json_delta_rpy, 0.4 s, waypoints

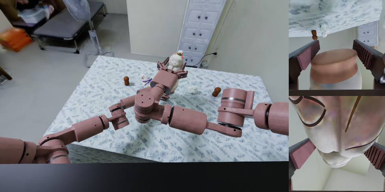R 582 -155 266, 88 -48 -2, 48 88 1, 76. L 570 -139 94, 55 -80 -25, 83 54 11, 68. Base. Head 0 52. Camera 60 0 671, 62 0 -79, -1 -100 0

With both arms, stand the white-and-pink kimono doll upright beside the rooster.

{"right": {"position": {"x": 0.2, "y": -1.5, "z": 4.0}, "rotation": {"roll": -0.6, "pitch": -0.2, "yaw": -0.3}, "grip": 0.40}, "left": {"position": {"x": 1.6, "y": 5.1, "z": -6.7}, "rotation": {"roll": 0.0, "pitch": 1.3, "yaw": 0.9}, "grip": 0.00}, "base": {"forward": -0.1, "left": -0.1, "turn_left": 0.0}, "head": {"pan": 0.0, "tilt": -0.1}}
